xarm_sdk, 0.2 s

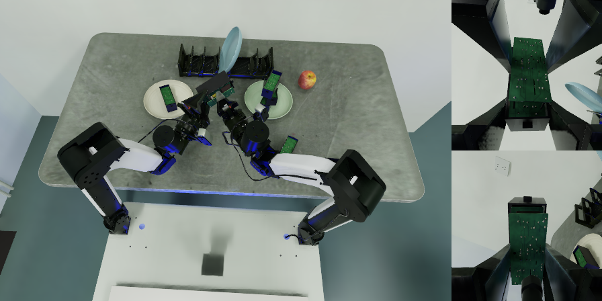R 330 0 269, 85 52 9, 25 -25 -93, 35. L 340 43 260, 84 -46 30, 18 -29 -94, 40. Camera -187 -29 920, 47 1 -89, 5 -100 2
right.set_servo_cartesian([330.0, 0.4, 268.9, -84.6, -20.3, -60.5])
right.set_gripper_position(338)
left.set_servo_cartesian([340.4, 43.4, 260.3, -72.6, -9.1, -121.6])
left.set_gripper_position(388)

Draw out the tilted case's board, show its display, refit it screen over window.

right.set_servo_cartesian([318.0, -6.6, 268.0, -84.9, -20.6, -60.4])
right.set_gripper_position(0)
left.set_servo_cartesian([340.4, 43.7, 261.1, -72.4, -9.2, -121.6])
left.set_gripper_position(0)
